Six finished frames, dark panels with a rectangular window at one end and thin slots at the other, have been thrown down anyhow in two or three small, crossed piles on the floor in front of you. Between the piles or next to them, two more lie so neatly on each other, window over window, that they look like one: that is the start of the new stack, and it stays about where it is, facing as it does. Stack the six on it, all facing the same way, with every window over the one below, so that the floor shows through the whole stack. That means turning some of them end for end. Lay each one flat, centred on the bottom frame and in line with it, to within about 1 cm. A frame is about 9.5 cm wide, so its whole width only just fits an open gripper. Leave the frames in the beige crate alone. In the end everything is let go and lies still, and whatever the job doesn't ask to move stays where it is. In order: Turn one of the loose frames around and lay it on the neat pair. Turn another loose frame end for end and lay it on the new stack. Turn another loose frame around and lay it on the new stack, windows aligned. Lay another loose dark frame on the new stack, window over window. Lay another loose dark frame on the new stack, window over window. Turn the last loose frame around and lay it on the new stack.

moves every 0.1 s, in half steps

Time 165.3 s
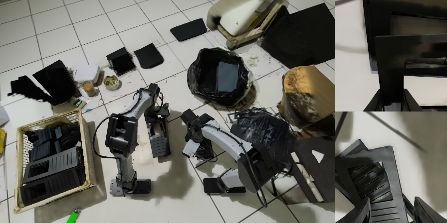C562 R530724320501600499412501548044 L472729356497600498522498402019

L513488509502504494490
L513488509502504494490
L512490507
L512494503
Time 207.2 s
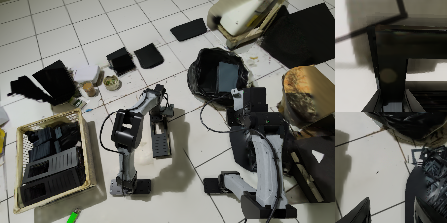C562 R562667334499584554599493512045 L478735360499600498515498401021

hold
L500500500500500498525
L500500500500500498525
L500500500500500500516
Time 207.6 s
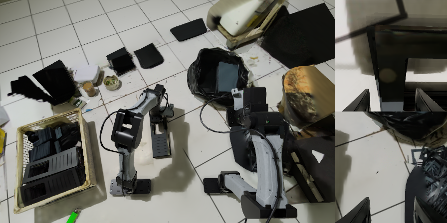C562 R562667334499584554599493512045 L478735360499600498515498401045

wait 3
L502478506506500496500
L503456510512500495500
L505430510512500495500
L505404512514500495500
L505388512510500495500
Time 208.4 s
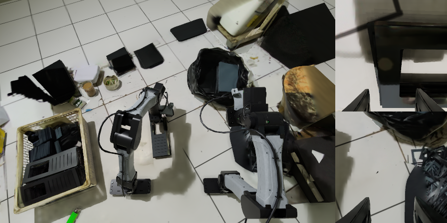C562 R562667334499584554599493512045 L478731359499600498515499401045

L505380514506500496500
L505396512504500498500
L505414514504500498500
L503446510
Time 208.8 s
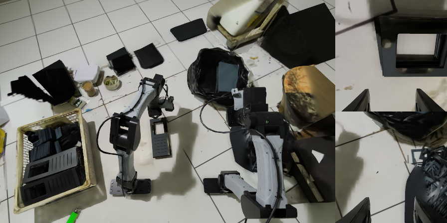C562 R562667334499584554599493512045 L478716360499600497515497401045

L503470510506500498500
L502486506
L502486504
L502486504
L502486504
L502486506
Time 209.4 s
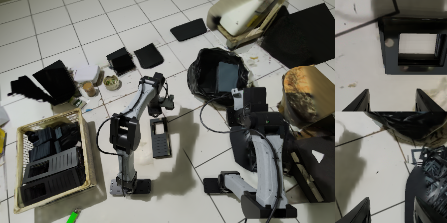C562 R562667334499584554599493512045 L478714361499600498515498401045

L502488504
L500492502
L500496500
L500496500
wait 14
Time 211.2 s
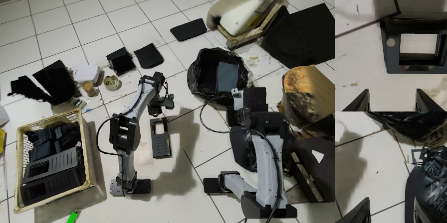C562 R562667334499584554599493512045 L478713361499600499515499401045

hold
hold
hold
hold
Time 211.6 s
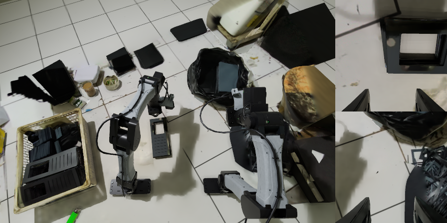C562 R562667334499584554599493512045 L478713361499600499515499401045

done
